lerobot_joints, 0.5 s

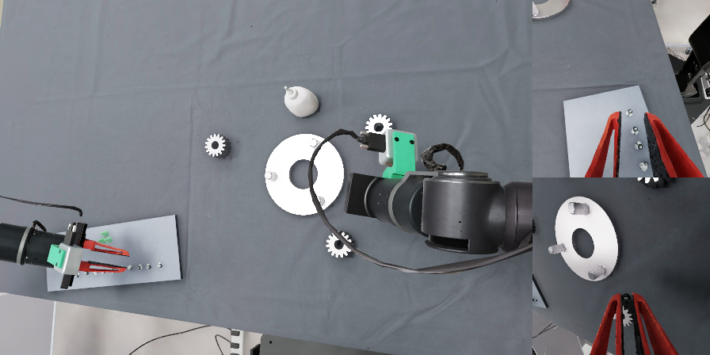R joints 15 131 -47 -33 -60 98, 319 -106 83, 11 48 -87, -12 -86 -49, 8. L joints -3 98 -60 -34 48 89, 206 315 88, -18 -73 -66, -98 15 10, 20. Camera 298 -197 703, 8 36 -93, 3 -93 -36
{"right_j1.pos": 14.9, "right_j2.pos": 130.9, "right_j3.pos": -46.5, "right_j4.pos": -32.8, "right_j5.pos": -59.6, "right_j6.pos": 98.0, "right_grip.pos": 8, "left_j1.pos": -3.5, "left_j2.pos": 97.9, "left_j3.pos": -60.5, "left_j4.pos": -34.0, "left_j5.pos": 48.4, "left_j6.pos": 89.3, "left_grip.pos": 20}

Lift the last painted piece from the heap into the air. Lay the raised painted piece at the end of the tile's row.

{"right_j1.pos": 3.1, "right_j2.pos": 139.0, "right_j3.pos": -48.3, "right_j4.pos": -47.6, "right_j5.pos": -33.2, "right_j6.pos": 99.8, "right_grip.pos": 0, "left_j1.pos": 3.6, "left_j2.pos": 113.0, "left_j3.pos": -61.7, "left_j4.pos": -65.3, "left_j5.pos": 34.0, "left_j6.pos": 116.3, "left_grip.pos": 20}
